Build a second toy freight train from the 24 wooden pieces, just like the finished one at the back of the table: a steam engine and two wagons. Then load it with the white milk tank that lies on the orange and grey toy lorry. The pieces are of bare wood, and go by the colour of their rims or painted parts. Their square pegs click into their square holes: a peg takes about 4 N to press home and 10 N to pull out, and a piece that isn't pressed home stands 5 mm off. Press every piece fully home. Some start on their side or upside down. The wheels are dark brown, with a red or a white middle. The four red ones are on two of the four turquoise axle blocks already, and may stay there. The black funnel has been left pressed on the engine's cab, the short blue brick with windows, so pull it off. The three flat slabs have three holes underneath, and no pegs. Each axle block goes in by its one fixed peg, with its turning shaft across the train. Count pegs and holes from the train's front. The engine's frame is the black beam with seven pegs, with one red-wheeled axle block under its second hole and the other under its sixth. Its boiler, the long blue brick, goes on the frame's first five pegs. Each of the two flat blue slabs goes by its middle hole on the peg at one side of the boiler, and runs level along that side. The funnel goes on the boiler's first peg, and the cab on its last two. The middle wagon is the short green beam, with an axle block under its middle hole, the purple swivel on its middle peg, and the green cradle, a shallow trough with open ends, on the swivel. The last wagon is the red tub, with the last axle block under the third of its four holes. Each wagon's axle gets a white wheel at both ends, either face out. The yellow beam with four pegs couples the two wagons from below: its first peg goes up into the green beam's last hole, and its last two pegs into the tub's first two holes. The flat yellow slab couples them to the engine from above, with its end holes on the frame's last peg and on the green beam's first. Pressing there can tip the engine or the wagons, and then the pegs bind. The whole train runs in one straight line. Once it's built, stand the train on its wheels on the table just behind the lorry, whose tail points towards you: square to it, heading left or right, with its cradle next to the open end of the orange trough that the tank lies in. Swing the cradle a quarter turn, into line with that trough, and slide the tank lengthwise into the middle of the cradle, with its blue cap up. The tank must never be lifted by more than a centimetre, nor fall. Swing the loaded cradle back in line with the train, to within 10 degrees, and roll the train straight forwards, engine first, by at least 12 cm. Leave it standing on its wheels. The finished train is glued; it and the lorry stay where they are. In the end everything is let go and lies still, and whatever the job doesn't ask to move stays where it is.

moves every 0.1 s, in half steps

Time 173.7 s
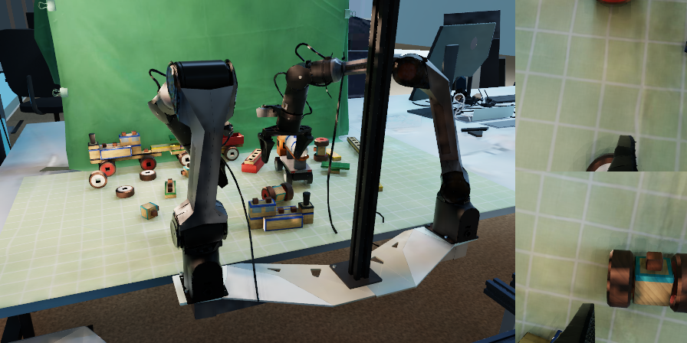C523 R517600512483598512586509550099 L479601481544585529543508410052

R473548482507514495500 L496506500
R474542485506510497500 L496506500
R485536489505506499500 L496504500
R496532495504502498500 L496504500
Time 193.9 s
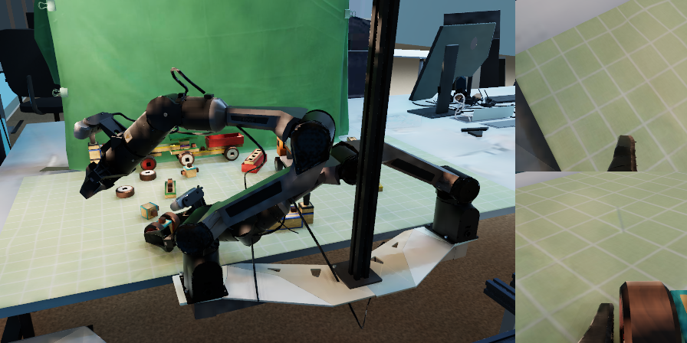C523 R443625462410521538540501592088 L421586433428568515523502597052

R499502502500500500515 L497490501
L496490502
L496490502
R499496502 L497490501
R499496502 L497490501
R499472502 L497490501
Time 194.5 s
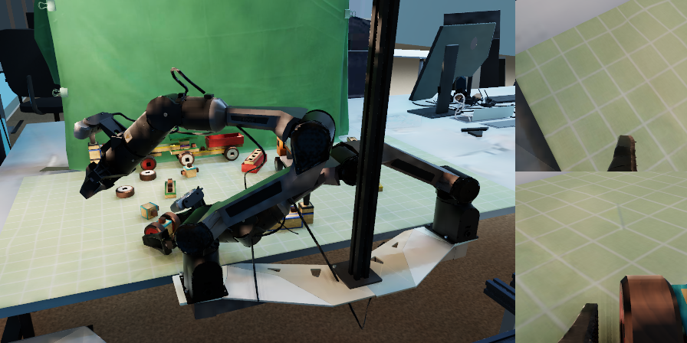C523 R443625462410521538539501592096 L421586433428568515523502597052

R499448502 L496490502
R495428509495498504500 L496490502
R490416517492496507500 L497490501
R475408534481486512500 L497490501
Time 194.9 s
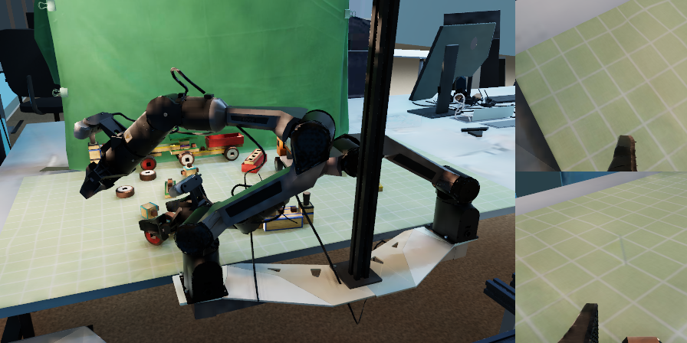C523 R441614463409518537538503592096 L421586433428568515523502597052

R463408555474480517500 L497490501
R464406581467474518500 L496490502
R468402595464472514500 L496490502
R485418593469478505500 L497490501
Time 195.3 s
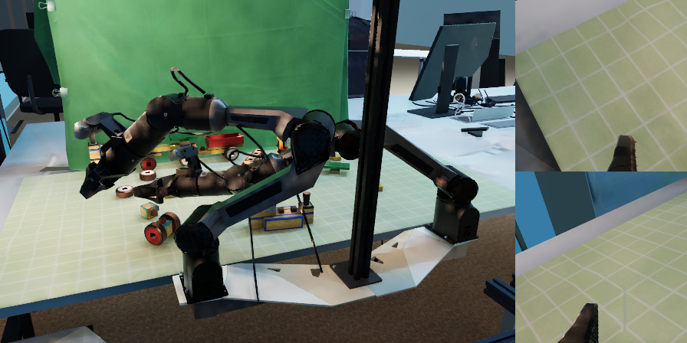C523 R435601477404515523526522594096 L421586433428568516523502597052

R499436585475486499500 L497490501
R507450580481492493500 L497490501
R506468545487494495500 L496490502
R511474548488498493482 L496490502
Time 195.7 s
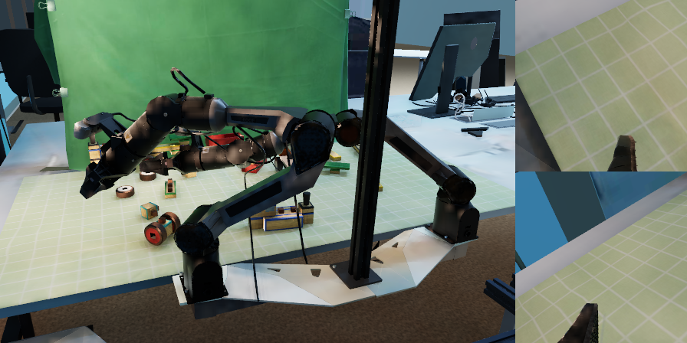C523 R436595490404519519524530592092 L421586433428568516523502597052

R517474558487502490482 L497490501
R522474573486504487490 L497490501
R518474561489504491500 L497490501
R523472564488504493500 L497490501
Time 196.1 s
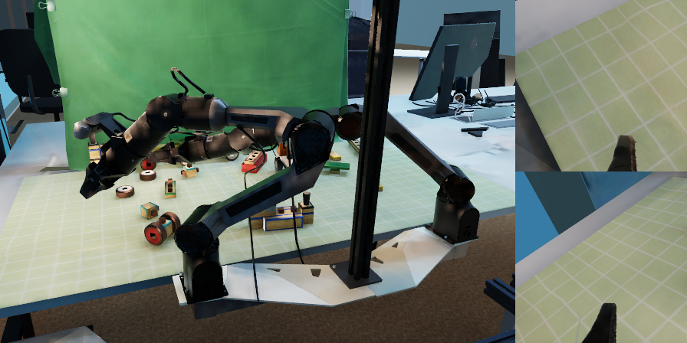C523 R438593500405525520528533590079 L421586433428568515523502597052

R528472567489504491500 L496490502
R532472572485506489500 L496490502
R526474555488504493500 L496490502
R530474559488506493500 L497490501
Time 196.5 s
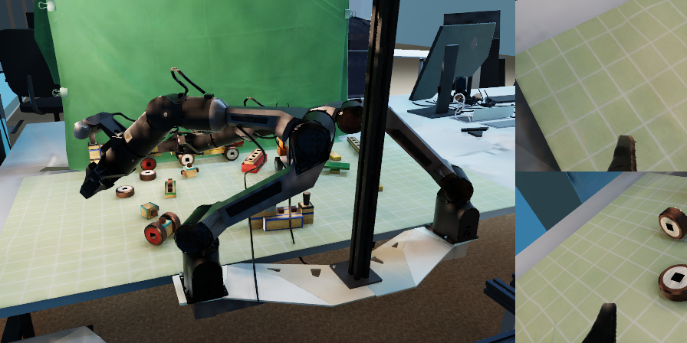C523 R442591511407531521532537587079 L421586433428568515523502597052

R535474562490506489500 L497490501
R541474568488508488500 L497490501
R533474551491506492500 L496490502
R538476557491510492500 L496490502
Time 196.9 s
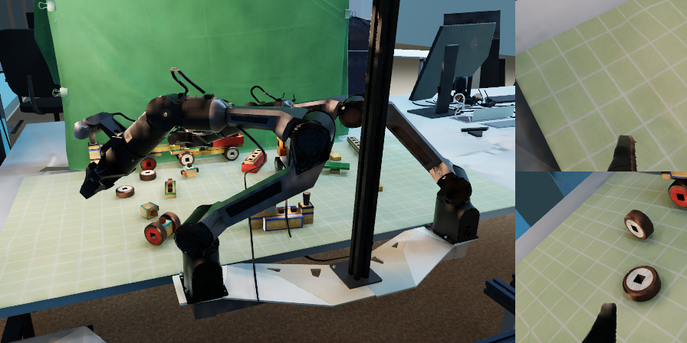C523 R448590521410537523538539584079 L421586433428568515523502597052

R542480559492512491500 L497490501
R549482568489514487500 L497490501
R539482553492512491500 L497490501
R544482556492514491500 L496490502
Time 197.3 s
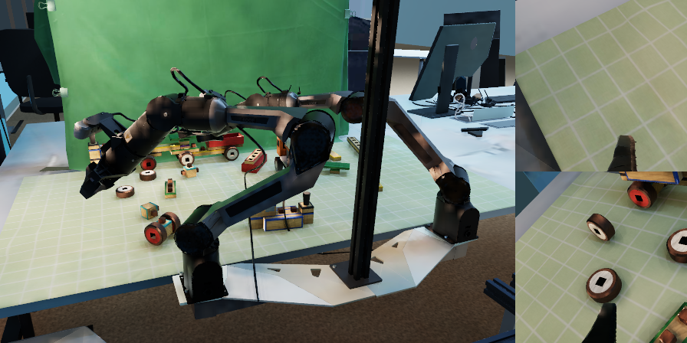C523 R454589531415544528546540579079 L421586433428568515523502597052

R547482558492516491500 L496490502
R555482564492520491500 L497490501
R544482551493516492500 L497490501
R548480553495518493500 L497490501
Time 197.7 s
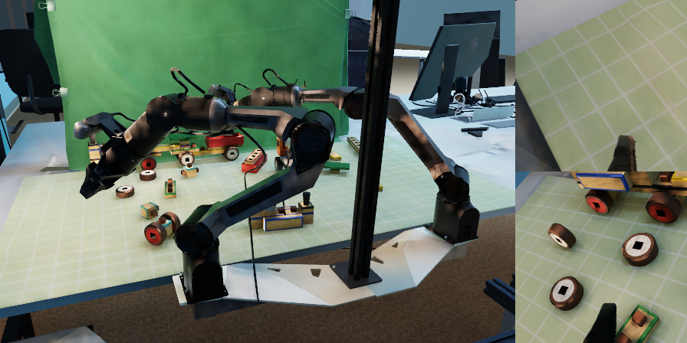C523 R461588540420549534556539573079 L421586433428568515523502597052

R551482555493518492500 L496490502
R560482563493522492500 L496490502
R550482550494518494500 L497490501
R551480551494520494500 L497490501
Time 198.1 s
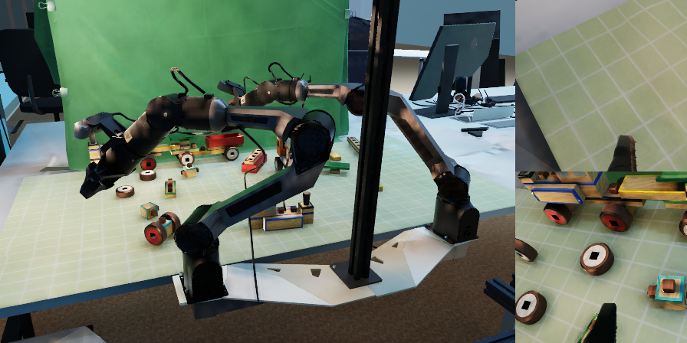C523 R468587550426554541564538566079 L421586433428568515523502597052

R556480551495522493500 L496490502
R564480558493526492500 L496490502
R553480547496520495500 L497490501
R555478548496522495500 L497490501
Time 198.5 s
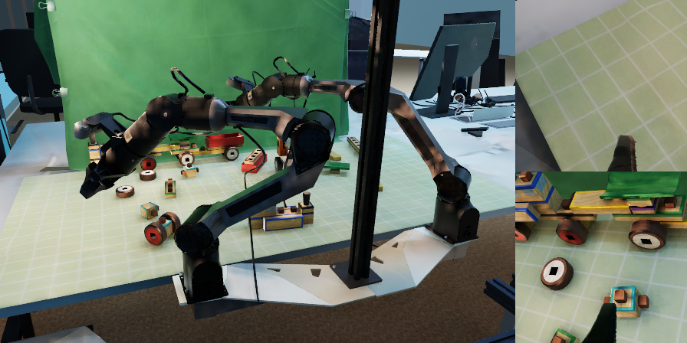C523 R476586558434557548573536558079 L421586433428568515523502597052

R561478550498524496500 L497490501
R570478555497528494500 L496490502
R556480542496522495500 L496490502
R561482542496524495500 L497490501
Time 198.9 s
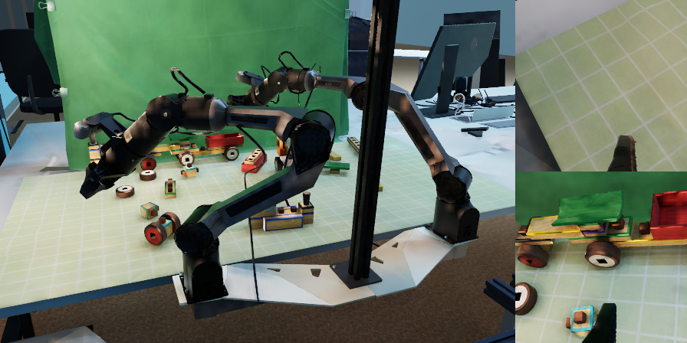C523 R485584566442560555581534548079 L421586433428568515523502597052

R566480545498526496500 L497490501
R574474552498530496500 L496490502
R560476540498524496500 L496490502
R563478539498524496500 L497490501
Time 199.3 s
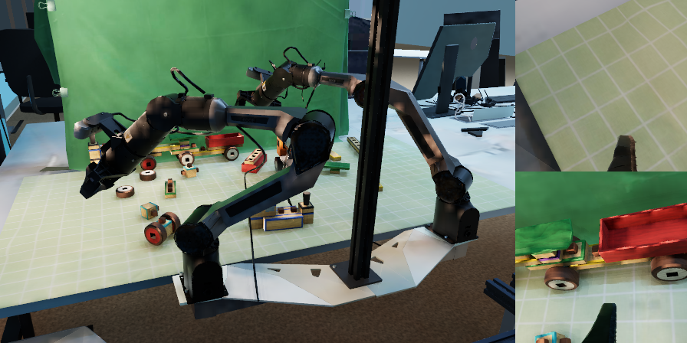C523 R494582573451561562587532537079 L421586433428568515523502597052

R569476540499526497500 L497490501
R579470546499530497500 L497490501
R565474536500524500500 L496490502
R569474533500526500500 L496490502
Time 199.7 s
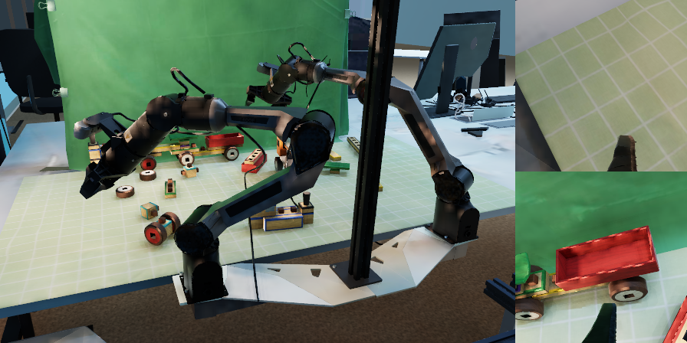C523 R504579580460561568592531525079 L421586433428568515523502597052

R570472534500528500500 L497490501
R582474538501534498500 L497490501
R568480530499526497500 L497490501
R571474530501528498500 L497490501
